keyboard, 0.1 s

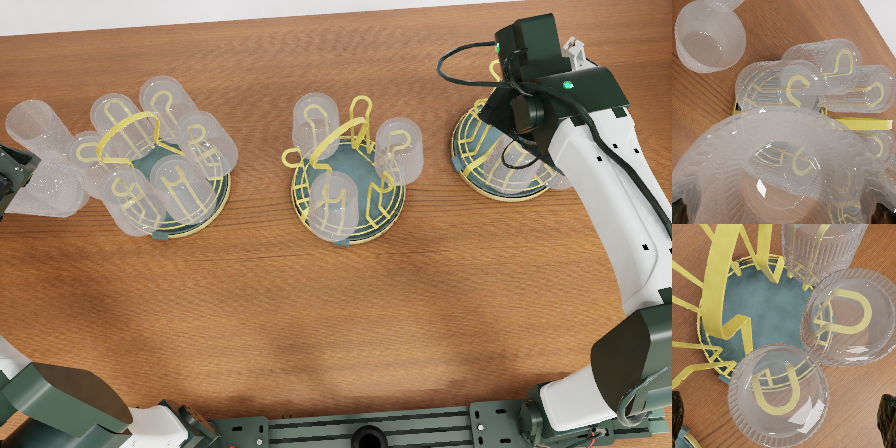R 264 687 385, 31 86 40, 77 1 -64, 92. L -410 631 284, 12 79 60, 66 -51 55, 77. Camera 903, -2 94 34, 100 2 0

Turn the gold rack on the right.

R> d1 r2 w3 e1 L> d14 r3 w2 i1 e1 l2 x41
